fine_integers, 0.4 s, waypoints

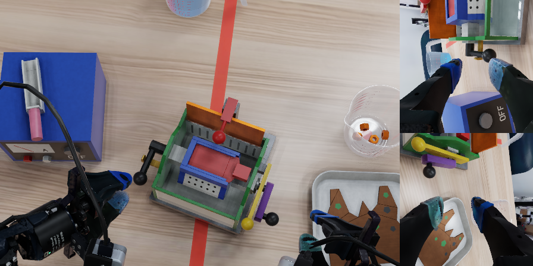R 223 -138 130, 71 42 -57, 68 -19 71, 29. L 249 104 102, 64 -62 -45, -48 13 -86, 30. Camera 57 -20 913, 33 4 -94, 13 -99 0
22288,-13760,13028,18290,18395,13219,2909,24866,10406,10154,-12265,21302,-14458,2981

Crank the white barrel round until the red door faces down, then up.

22021,-13956,12894,18278,18410,13117,2982,24961,10489,10144,-12245,21263,-14486,3004
